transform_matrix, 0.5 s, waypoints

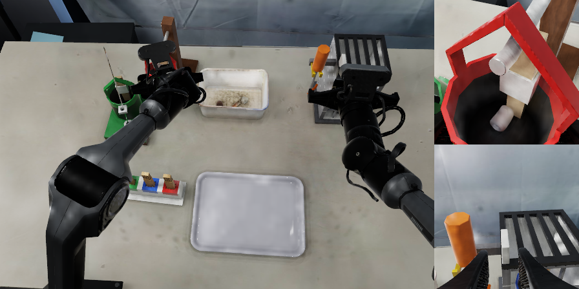R 462 -218 245, 97 -3 -26, -3 -100 1, 24. L 521 185 125, 59 35 -73, 36 -92 -16, 74. Camera -3 4 850, 44 5 -90, 5 -100 -3
right matrix: 0.259 -0.032 0.965 0.462 0.005 -0.999 -0.034 -0.218 0.966 0.014 -0.259 0.245; gripper: 0.024
left matrix: 0.724 0.360 0.588 0.521 0.171 -0.920 0.353 0.185 0.668 -0.155 -0.728 0.125; gripper: 0.074

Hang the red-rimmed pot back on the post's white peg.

right matrix: 0.259 -0.032 0.965 0.462 0.005 -0.999 -0.034 -0.218 0.966 0.014 -0.258 0.245
left matrix: 0.662 0.368 0.653 0.542 0.175 -0.923 0.343 0.182 0.729 -0.113 -0.675 0.121; gripper: 0.050
